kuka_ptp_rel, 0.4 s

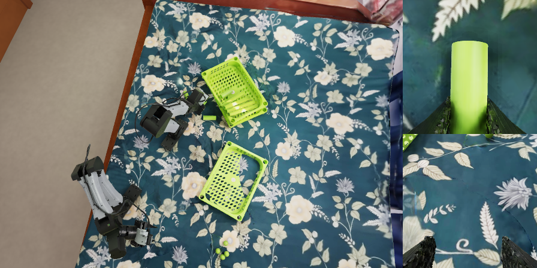R joints -32 45 32 -43 -40 -45, 229 -244 153, 70 31 -64, 42 -91 2, 55. L joints 85 67 17 -10 1 1, 23 467 15, 6 49 -87, 99 -11 0, 26. Camera 334 4 1265, -16 24 -96, 84 55 0

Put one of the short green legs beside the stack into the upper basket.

R: GRIP(55.4)
L: PTP_REL {A1 0.26, A2 -11.65, A3 7.25, A4 -18.28, A5 1.06, A6 1.21}
L: GRIP(0.0)
